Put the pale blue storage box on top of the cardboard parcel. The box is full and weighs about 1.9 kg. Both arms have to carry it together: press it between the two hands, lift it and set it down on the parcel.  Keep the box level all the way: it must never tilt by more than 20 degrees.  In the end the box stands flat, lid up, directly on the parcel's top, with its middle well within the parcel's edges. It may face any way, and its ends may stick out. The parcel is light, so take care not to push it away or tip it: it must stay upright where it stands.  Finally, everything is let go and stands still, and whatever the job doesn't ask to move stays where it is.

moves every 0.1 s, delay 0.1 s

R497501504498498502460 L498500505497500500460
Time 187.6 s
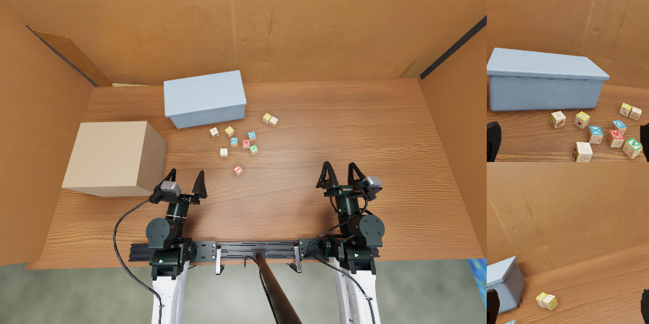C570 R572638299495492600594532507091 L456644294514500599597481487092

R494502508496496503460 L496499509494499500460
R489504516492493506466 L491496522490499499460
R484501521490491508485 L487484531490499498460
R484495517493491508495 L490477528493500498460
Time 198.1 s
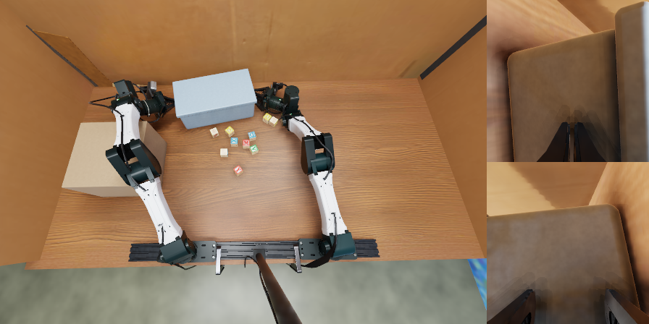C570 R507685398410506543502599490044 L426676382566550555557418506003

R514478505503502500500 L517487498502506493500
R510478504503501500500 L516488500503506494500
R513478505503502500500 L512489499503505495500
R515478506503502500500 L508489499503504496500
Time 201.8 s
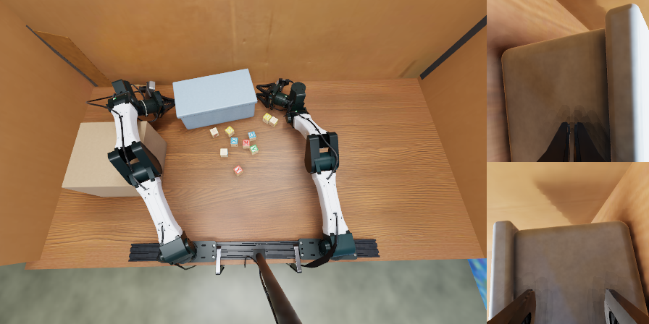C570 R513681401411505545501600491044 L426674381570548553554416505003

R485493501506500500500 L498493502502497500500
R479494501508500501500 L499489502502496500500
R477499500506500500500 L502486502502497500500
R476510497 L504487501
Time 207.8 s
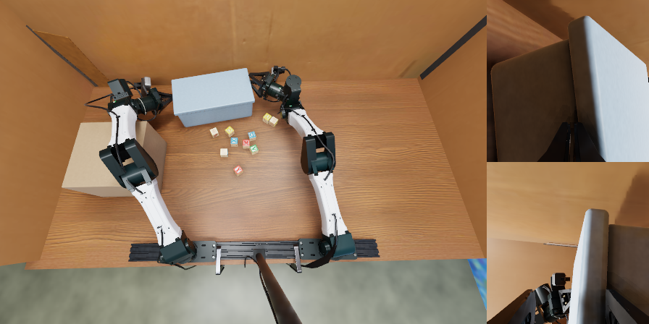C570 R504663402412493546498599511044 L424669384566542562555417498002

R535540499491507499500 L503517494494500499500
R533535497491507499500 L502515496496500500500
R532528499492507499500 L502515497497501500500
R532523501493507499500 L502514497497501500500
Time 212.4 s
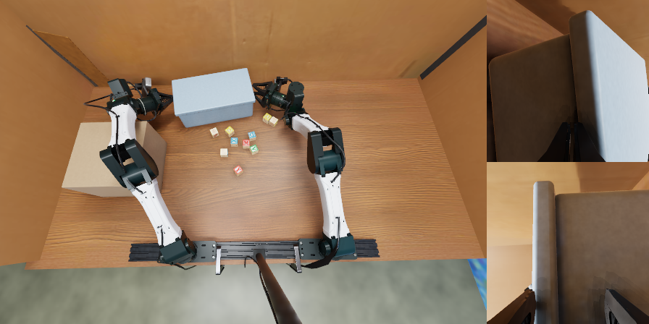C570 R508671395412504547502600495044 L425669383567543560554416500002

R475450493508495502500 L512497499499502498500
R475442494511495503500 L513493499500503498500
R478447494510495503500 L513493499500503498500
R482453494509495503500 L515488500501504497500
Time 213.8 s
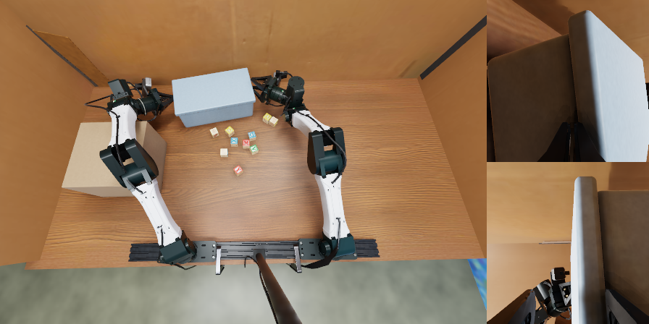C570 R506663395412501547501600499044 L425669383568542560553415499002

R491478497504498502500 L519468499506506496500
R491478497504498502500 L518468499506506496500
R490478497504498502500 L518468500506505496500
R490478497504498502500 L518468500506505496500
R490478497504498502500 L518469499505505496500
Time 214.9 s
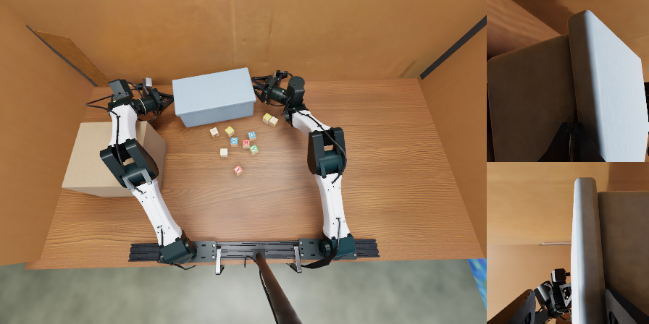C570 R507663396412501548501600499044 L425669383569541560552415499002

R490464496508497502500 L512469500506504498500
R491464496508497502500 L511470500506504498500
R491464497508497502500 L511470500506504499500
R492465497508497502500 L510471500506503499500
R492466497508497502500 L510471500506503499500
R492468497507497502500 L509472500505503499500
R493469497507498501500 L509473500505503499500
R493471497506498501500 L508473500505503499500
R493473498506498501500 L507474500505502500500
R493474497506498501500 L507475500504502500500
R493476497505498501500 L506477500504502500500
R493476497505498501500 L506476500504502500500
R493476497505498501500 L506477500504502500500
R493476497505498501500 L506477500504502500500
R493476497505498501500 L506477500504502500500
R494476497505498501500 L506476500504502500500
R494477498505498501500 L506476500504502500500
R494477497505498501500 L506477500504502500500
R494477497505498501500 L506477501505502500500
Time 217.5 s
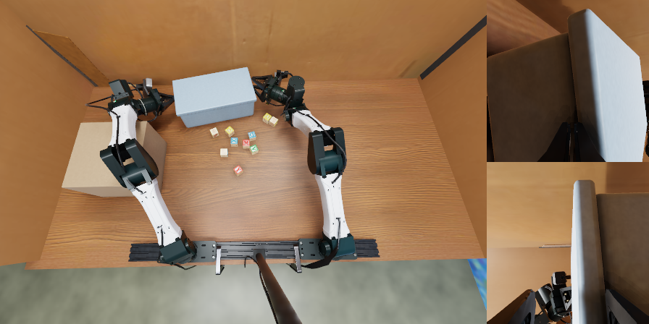C570 R507663396413501549501600498044 L426669383570541559551414499002

R497477499505499501500 L494474501506499502500
R497477499506499501500 L494475501506499502500
R498477499506499501500 L494475501506499502500
R497477499505499501500 L494475501505499502500
R497477499505499501500 L494475501505499502500
R497477499506499501500 L494474501506499502500
R497477499506499501500 L494474501506499502500
R498477499505499501500 L494475501505499502500
R498477499506499501500 L494475501505499502500
R498477499506499501500 L494474501506499502500
R497477499505499501500 L494474501506499502500
R497477499505499501500 L494475501505499502500
R498477499506499501500 L494475501505499502500
R498477499506499501500 L494474501506499502500
R497477499505499501500 L494474501506499502500
R498477499505499501500 L494475501505499502500
R498477499506499501500 L494475501505499502500
R498477499506499501500 L494474501506499502500
R497477499505499501500 L494474501506499502500
R498477499505499501500 L494475501505499502500
R498477499506499501500 L494475501505499502500
R497477499506499501500 L494474501506499502500
R497477499506499501500 L494474501506499502500
R498477499505499501500 L494474501505499502500
R498477499505499501500 L494475501505499502500
R497477499506499501500 L494475501506499502500
R497477499506499501500 L494474501506499502500
R498477499505499501500 L494475501505499502500
R498477499505499501500 L494475501505499502500
R497477499506499501500 L494474501506499502500
R497477499506499501500 L494474501506499502500
R498477499505499501500 L497474501506500502500
R498477499505499501500 L501474501506501501500
R497476499506499501500 L504471501506501500500
R497474498506499501500 L507469501506502500500
R498470498506499501500 L509465500506502500500
R498467497506499501500 L512460500507503499500
R498462497506499501500 L511455499507503499500
R497456496506499501500 L511450498507502500500
R497452495506498501500 L511445498508502500500
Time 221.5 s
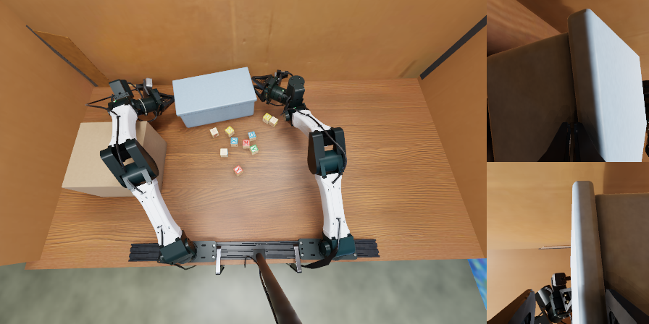C570 R507663397413502550501600497044 L426669382570541559551414499002

R497447494508498502500 L510441497508502500500
R496445493509498502500 L510438497509502501500
R496444492509497502500 L509437498510502501500
R496446491509497502500 L509438499511502502500
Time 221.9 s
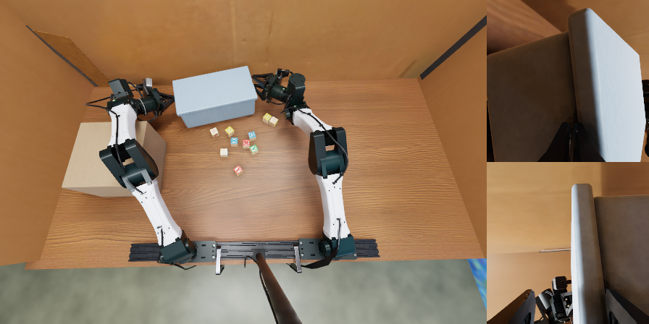C570 R507661397414504551501600495044 L427668382570541558550413501002

R495449491509497502500 L508440499510502501500
R495454492509497502500 L508443499510502501500
R495458492508496502500 L508446500510502501500
R495461491508496501500 L508446500511502502500
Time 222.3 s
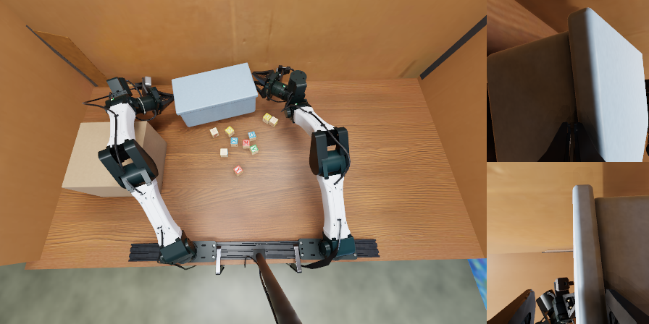C570 R508657397414503552501600496044 L427666381570541558550413501002

R495461491508496501500 L508446500511502502500
R495461491508496502500 L508446500510502502500
R495460491508496502500 L508446500511502502500
R495461491508496502500 L508446500511502502500
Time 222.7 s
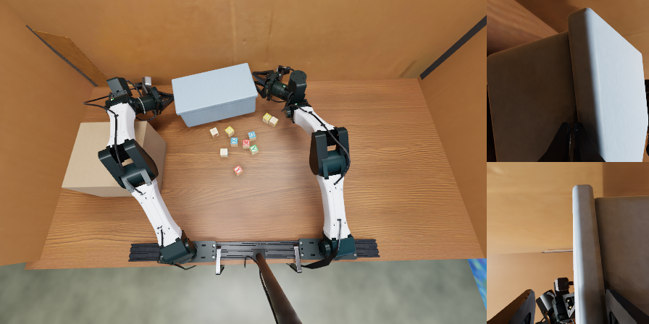C570 R508658397414503552501600496044 L427666381570541558550413501002

R495460491508496502500 L508446500511502502500
R496461492508497501500 L506446500511501502500
R498461493508497501500 L504447500510501502500
R499460494508497502500 L503448500510501502500
R500460494508498502500 L501450499510500503500
R499461494508498502500 L501449500510500503500
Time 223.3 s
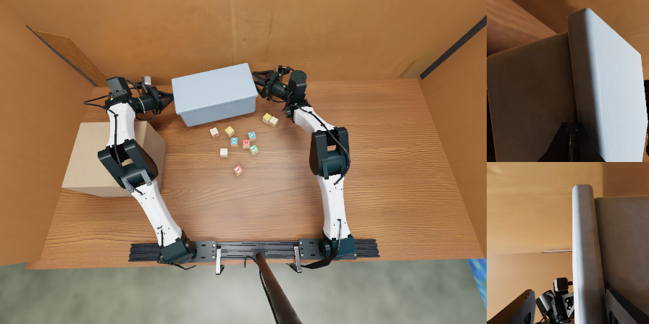C570 R508658397414503552501600496044 L427665381570541559550413501002

R499461494508498501500 L502450500510500502500
R499461494508498501500 L502450500510500502500
R499461494508498502500 L502450499510500502500
R499460494508498502500 L502451498509501502500
R499460494508498502500 L502452498509501502500
R499461494508498501500 L502452499509501502500
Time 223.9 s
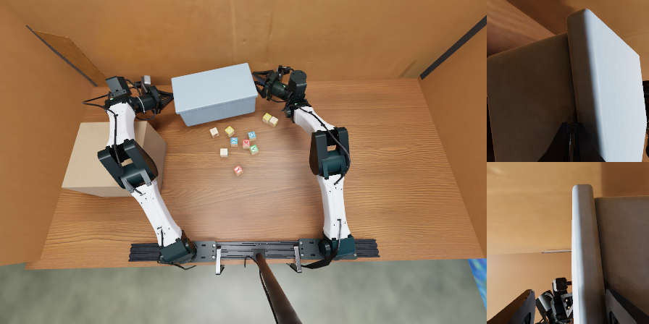C570 R508658397415503552501600496044 L427665382570541559550413501002

R499461494508497501500 L501451500510501503500
R499460494508497502500 L501451500510501503500
R499460494509497502500 L501450500511501503500
R499459494509497502500 L501450501511501503500
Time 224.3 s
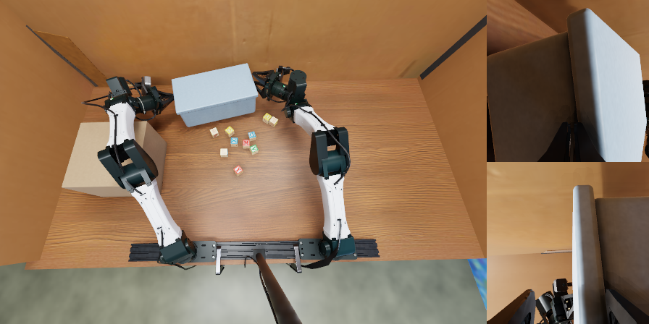C570 R508658397415504552501600495044 L427665381570541559550413502002

R499459494509497502500 L501450501511501503500
R499459493509497502500 L501450501511501503500
R499459494509497502500 L501450501511501503500
R499460494509497502500 L501450501511501503500
R499459494509497502500 L501451501511501503500
R499460494509497502500 L501456501510501503500
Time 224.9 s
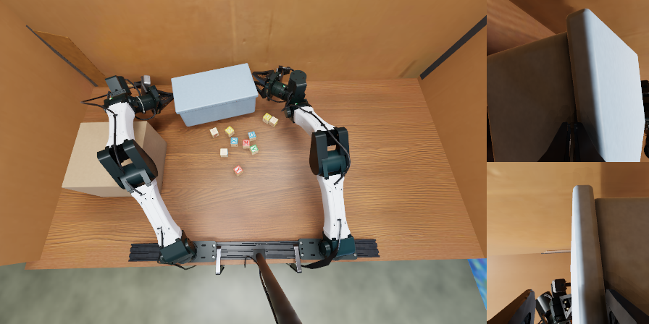C570 R508658397415504552501600495044 L427664381570541559550413502002

R499459494509497502500 L501467500508501502500
R499460494509497502500 L501482500504501501500
R499460494509497502500 L500493501
R499460494509497501500 L500496501
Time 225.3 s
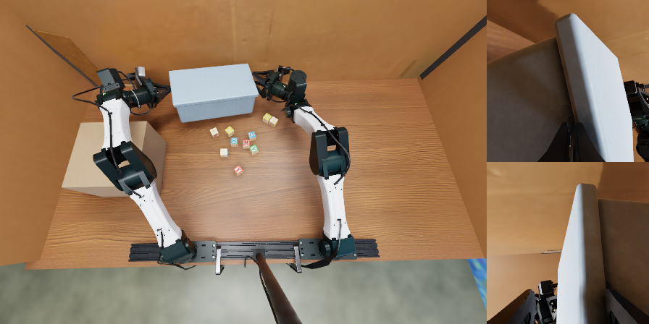C570 R508658397415504552501600495044 L427653381569538561552415494002

R499460494509497501500
R499460494509497501500
R499460493509497501500
R499459494509497501500
R501459495509498501500
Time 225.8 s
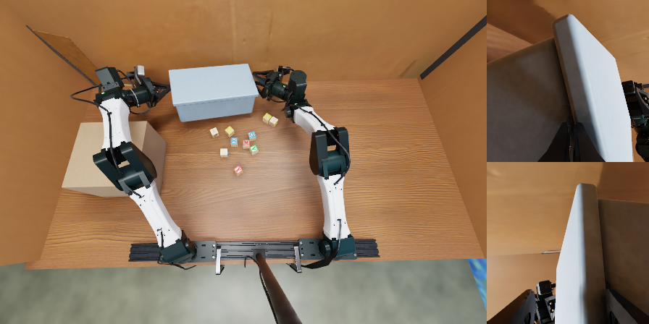C570 R508658397415504552501600495044 L427652381569538562552415493002

R502459496510498501500
R502460496510498501500 L496515502496497501500
R506463498509500502500 L479544505490491503500
R509464500509500502500 L471561508485488503500
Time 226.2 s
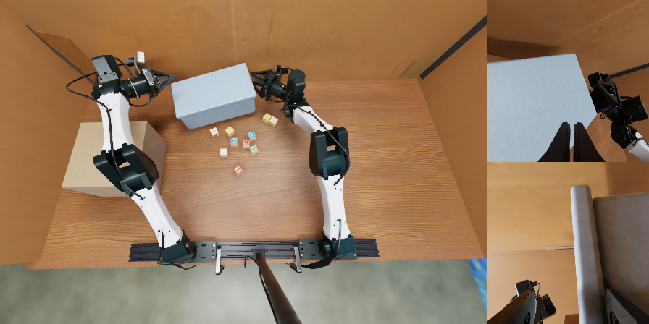C570 R506657396414503550501600495045 L436636380577526558547415475002

R509464500509500501500 L470563507483487503500
R509466500508501501500 L469564507483487503500
R510466500508501501500 L469564507483487504500
R510466500508501501500 L469564507483487504500
R510466500508501501500 L469564507483487504500
R510466500508501501500 L469564507483487504500
R510466500508501501500 L469564507483487504500
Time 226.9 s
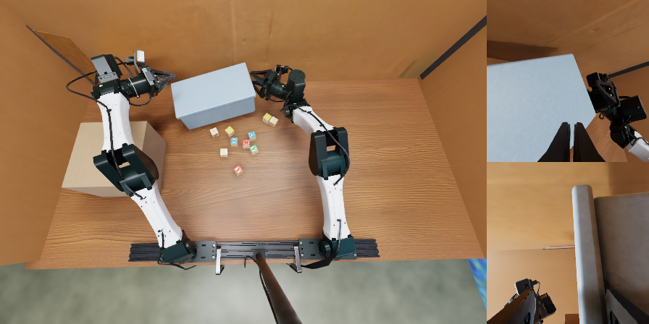C570 R506656396413503550501600497045 L436636380578525558547415474002

R510468501507501501500 L470562508484487504500
R511475503506502501500 L474556508486488505500
R511484505504503501500 L482545508489491505500
R514493508502504500500 L487532508492493505500
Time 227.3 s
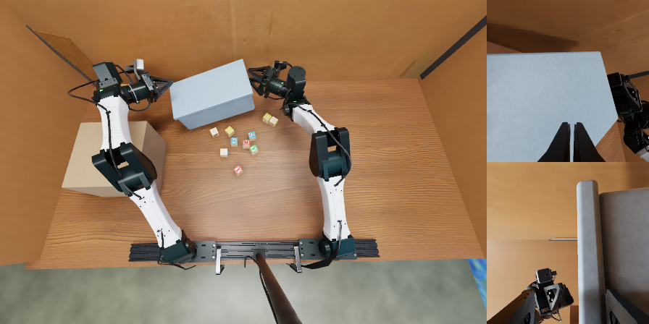C570 R503649393411499546500600501045 L432644380575530559547413484002

R516496510501505500500 L489528507493493505500
R516496510501505500500 L489527508494493505500
R516496510501505500500 L489525508495494505500
R516496510501505500500 L489525507495494505500
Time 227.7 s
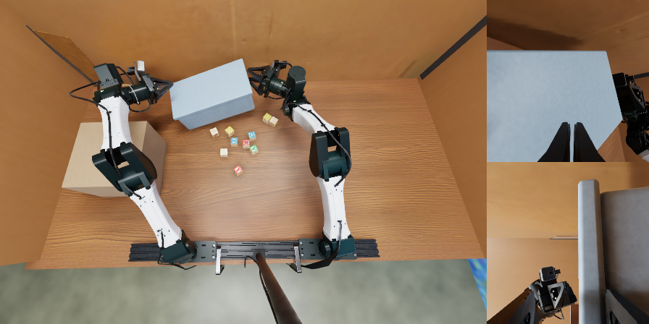C570 R503649393411499546500600502045 L431645380575531559547413485002

R516496510501505500500 L489525507495494505500
R515496509501505500500 L489525507495494505500
R515496509502505500500 L489525507495494505500
R513495509502505500500 L489525507495494505500
R512495508502504500500 L490524507495494504500
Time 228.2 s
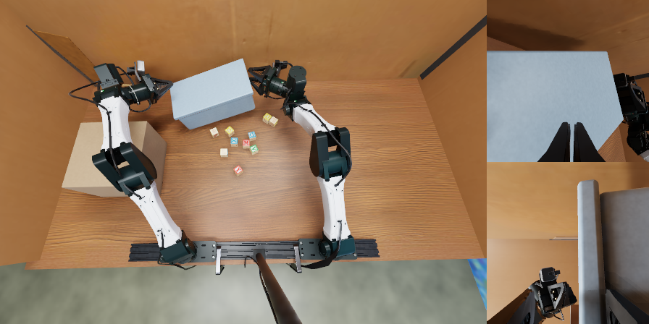C570 R504649393411499546500600502045 L431646380574531559548413486002

R511496507502504500500 L491521505495495504500
R510495507502504500500 L494513503496496502500
R507496505502503500500 L497506502498498502500
R505495504502502500500 L500503501
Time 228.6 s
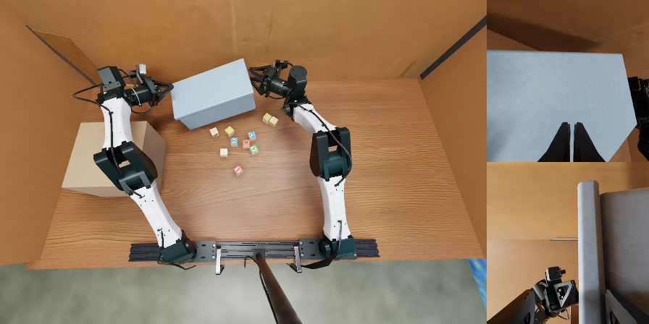C570 R504649393411499546500600502045 L430650381572535561550414490002

R503495503 L502503502499499501500
R501495501502501500500 L504502502499500500500
R499495500501500500500 L506501502
R499495500 L505501502
R499495500 L504501501
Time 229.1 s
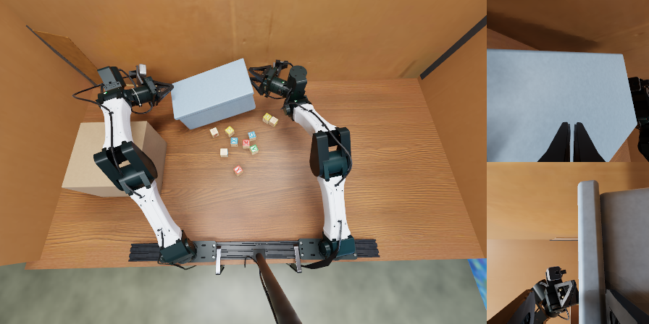C570 R504649393411499546500600502045 L430651382572535561550414490002

R499495500 L504501501
R499495500 L504501501
R499495500 L503499501
R499495500 L503499501
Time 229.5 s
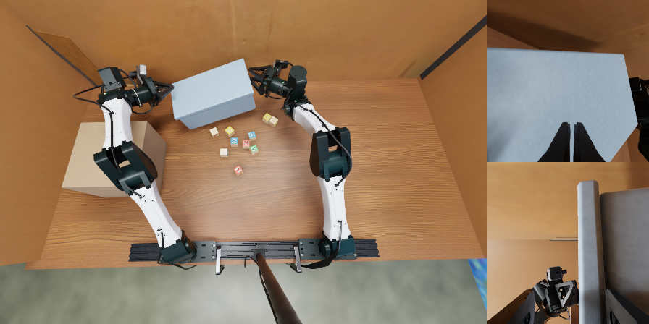C570 R504649393411499546500600501045 L430651382572535561550414491002

R499496500 L503499501
R499496500 L504499501
R499496500 L504499501
R499496500 L502499501
R499496500 L502498501
R499496500 L502498501
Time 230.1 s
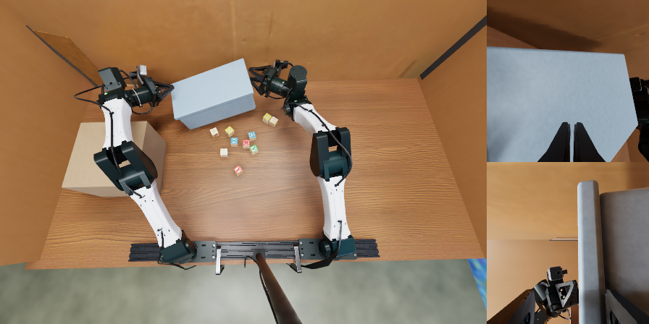C570 R504649393411499546500600501045 L430652381572535560550414491002

R499496500 L502498501
R500497500 L502498501
L502498501
L502498501
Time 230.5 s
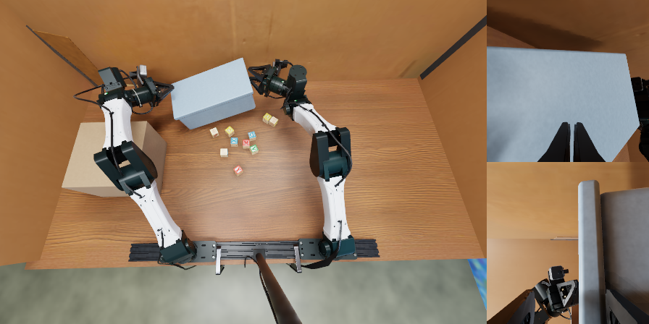C570 R503648393411499546500600502045 L430652381572535560550414491002

L502498501
L502498501
L502497501
L502497500
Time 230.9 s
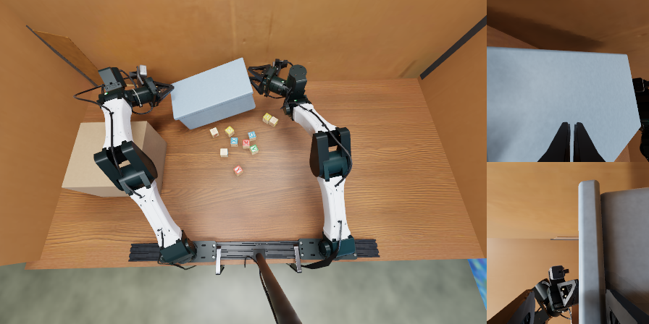C570 R503648393411499546500600502045 L430652382571535561550414492002

L502497500
L502497500
L502497500
L502497500
L502497500
R494503497500498500500 L499497500500501500500
R487507493500495501500 L495497500499500501500
R485516491500495501500 L487497501498500502500
R485526491499494500500 L480500502498500503500
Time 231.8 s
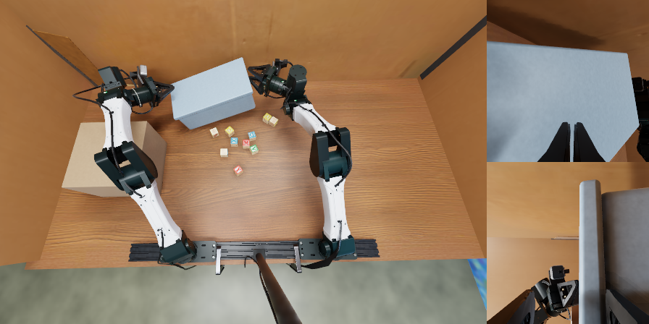C570 R503647393411497545499600504045 L430651381572537559549413495002

R489539493496495500500 L477506503499500504500
R494550495494496499500 L475511503500499505500
R497559497492496499500 L475512501500499504500
R495572499485496497500 L480507500500499503500
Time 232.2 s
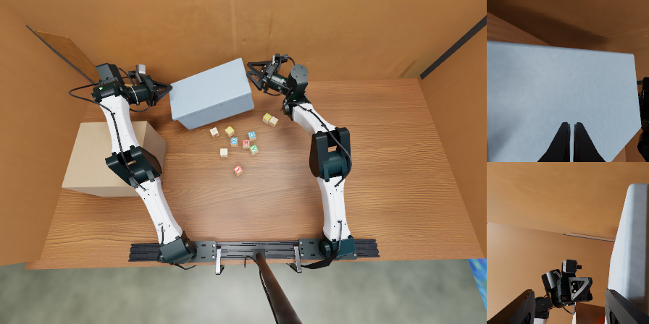C570 R502637391411487543496598520044 L427652382571540557550414499002

R494596502478496495500 L486503500
R493609504474496495500 L489502500
R493611504474497495500 L490502500
R493611504474497495500 L491503500
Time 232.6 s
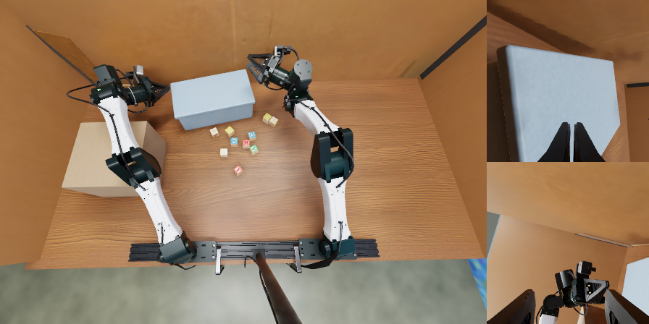C570 R502630390411483541494596527044 L425653382570541558552414498002

R493611504473497495500 L493502500
R493612504473497494500 L497501501
R493612505473497494500
R493612504473497495500
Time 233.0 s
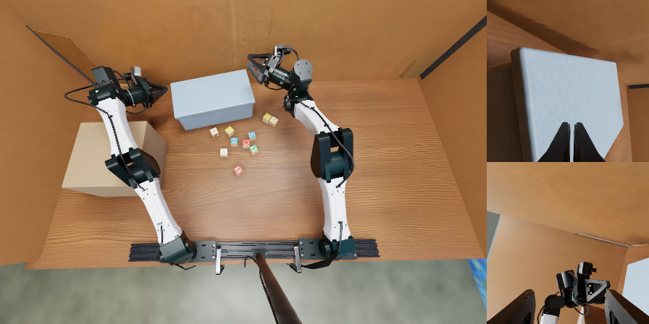C570 R502630390411483541494596527044 L423654381569541559552415498002

R493611504474497495500
R493611504474497495500
R493611504473497495500
R493612504473497494500
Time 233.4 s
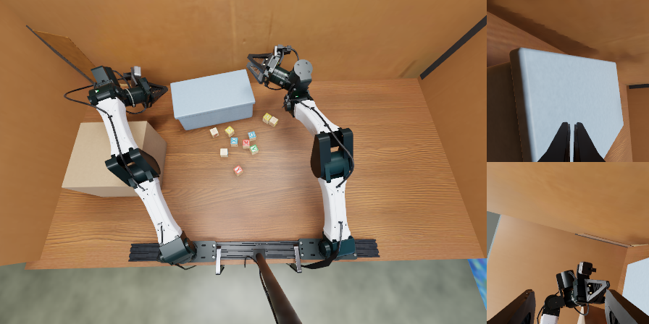C570 R502630390411483541494596527044 L423654381569541559552415498002

R500500500500500500500 L500500500500500500500
hold
R499511502497500499500
R496554511487500497500
R491601525476499495500
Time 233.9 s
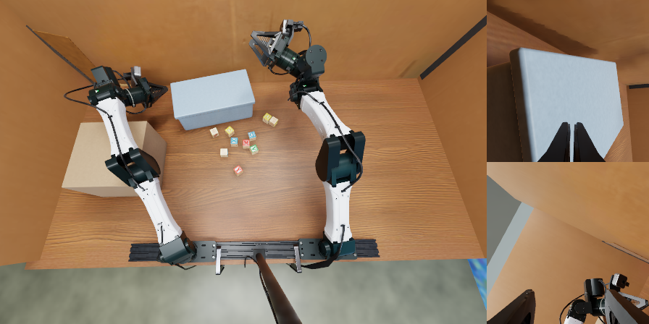C570 R505601383412470536490587548044 L423654381569541559552415498002

R489625534471499494500
R489627535470499494500
R489627535470499494500
R489627535470499494500
R489627535470499494500
R489627535470499494500
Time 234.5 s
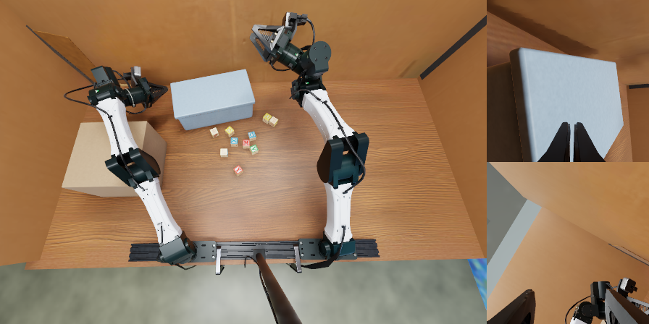C570 R505598382412468536490586550044 L423654381569541559552415498002

R490623533472499494500
R490615530475499495500
R492595524480499496500
R493577518485499497500
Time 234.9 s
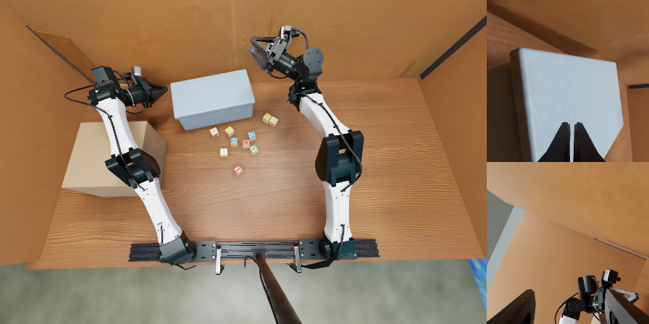C570 R504611386411475539492592539044 L423654381569541559552415498002

R493571516486499497500
R493571516486499497500
R493571516486499497500
R493571516486499497500
R493571516486499497500
R494568515486499497500
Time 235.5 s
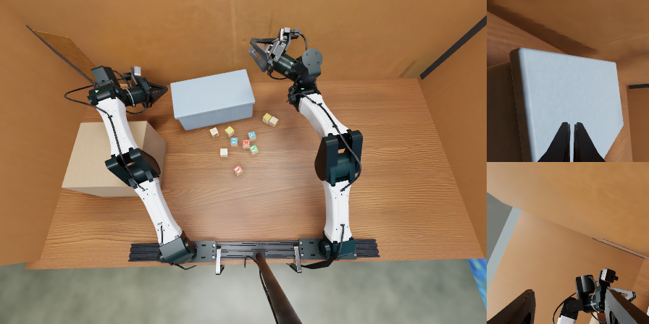C570 R504613387411476540492592538044 L423654381569541559552415498002

R496558513488499498500
R497539508492499499500
R498524505495499499500
R498521504496499499500
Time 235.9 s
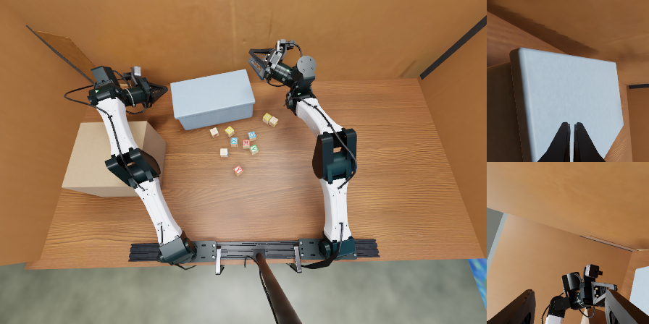C570 R504624390411481541494595531044 L423654381569541559552415498002

R498521504496499499500
R498521504496499499500
R498520504496499499500
R497521504496499499500
R497520504496499499500
R498520504496499500500
R498520504496499500500
R498520504496499499500
R498520504496499500500
R498520504497499500500
R498520504496499500500
R498520504496499499500
R498520504496499499500
R501524505495499499500 L501500498499500500540
R504528506493500499500 L501500497498499500540
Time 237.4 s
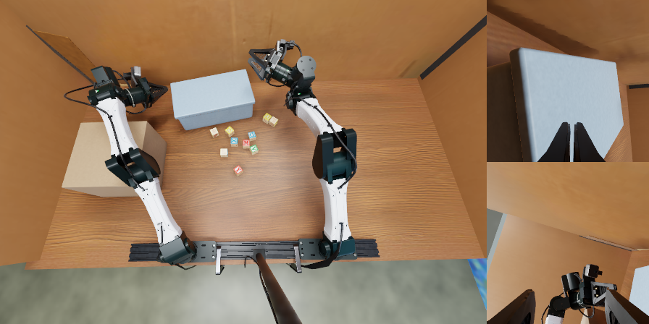C570 R504624390411481541494595530044 L423654381569541559552415498009

R508539507491500499500 L502500495498499500540
R512549509489500498500 L502499494497498500540
R515556511487500498500 L503500494496497500538
R515562512486500498500 L504491493497497501522
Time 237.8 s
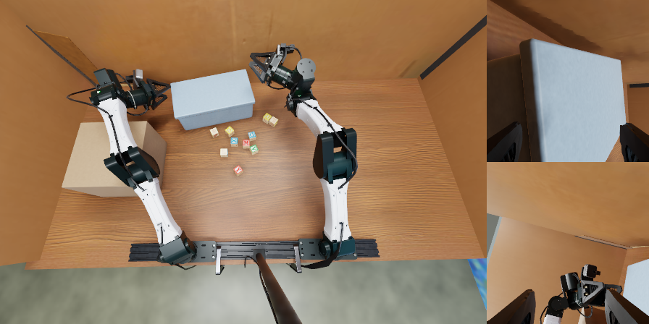C570 R505629390411484543495596526044 L423659381570543557551414502072

R510558510487499498500 L504476493500497501507
R506562508487499498500 L504473496501498502500
R504563507487499499500 L505478496500498501500
R504557506488499499500 L505483497
